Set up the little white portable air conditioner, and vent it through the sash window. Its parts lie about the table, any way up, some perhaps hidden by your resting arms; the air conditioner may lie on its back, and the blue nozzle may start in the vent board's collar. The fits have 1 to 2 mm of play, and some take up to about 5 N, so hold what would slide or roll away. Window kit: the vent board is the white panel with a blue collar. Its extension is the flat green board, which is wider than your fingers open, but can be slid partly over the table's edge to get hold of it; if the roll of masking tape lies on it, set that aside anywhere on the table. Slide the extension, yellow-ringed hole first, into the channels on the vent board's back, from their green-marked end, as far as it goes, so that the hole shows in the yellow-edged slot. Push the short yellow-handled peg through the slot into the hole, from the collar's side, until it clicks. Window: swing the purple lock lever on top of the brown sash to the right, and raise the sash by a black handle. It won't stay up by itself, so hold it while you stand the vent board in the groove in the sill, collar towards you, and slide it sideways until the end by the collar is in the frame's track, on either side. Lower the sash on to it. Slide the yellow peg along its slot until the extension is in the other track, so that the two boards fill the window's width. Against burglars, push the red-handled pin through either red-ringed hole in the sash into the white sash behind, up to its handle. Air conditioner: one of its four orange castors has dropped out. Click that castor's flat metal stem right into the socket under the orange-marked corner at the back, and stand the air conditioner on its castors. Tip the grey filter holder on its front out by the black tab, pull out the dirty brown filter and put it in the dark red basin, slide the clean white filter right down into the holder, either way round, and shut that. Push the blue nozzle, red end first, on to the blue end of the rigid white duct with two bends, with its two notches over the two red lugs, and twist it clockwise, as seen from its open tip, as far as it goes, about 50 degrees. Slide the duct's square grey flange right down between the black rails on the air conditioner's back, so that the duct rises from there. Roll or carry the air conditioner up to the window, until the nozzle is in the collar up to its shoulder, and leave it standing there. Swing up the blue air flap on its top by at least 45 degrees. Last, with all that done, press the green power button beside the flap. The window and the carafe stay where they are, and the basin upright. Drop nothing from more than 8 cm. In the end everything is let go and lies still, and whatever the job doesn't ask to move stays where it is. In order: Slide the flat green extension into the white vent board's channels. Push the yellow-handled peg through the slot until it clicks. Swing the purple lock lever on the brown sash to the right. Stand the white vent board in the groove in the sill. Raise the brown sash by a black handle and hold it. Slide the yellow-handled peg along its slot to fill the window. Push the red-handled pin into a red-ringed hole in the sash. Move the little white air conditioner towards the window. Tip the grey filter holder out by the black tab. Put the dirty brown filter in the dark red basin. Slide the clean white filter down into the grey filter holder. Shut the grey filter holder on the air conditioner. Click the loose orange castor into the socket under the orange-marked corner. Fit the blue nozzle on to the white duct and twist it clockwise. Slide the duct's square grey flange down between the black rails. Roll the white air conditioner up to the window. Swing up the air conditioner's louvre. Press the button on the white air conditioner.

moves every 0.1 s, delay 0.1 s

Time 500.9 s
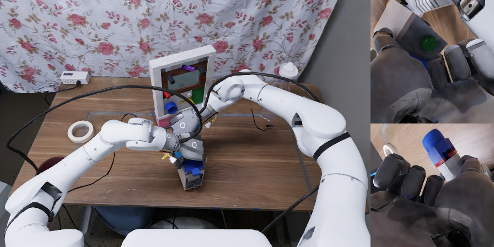C554 R499704379488594531596503529037e581617326 L506701352489594532595500530073e403658300

R500505500
R500500500
hold
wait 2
R500501500500500500519
R501501501500500500519
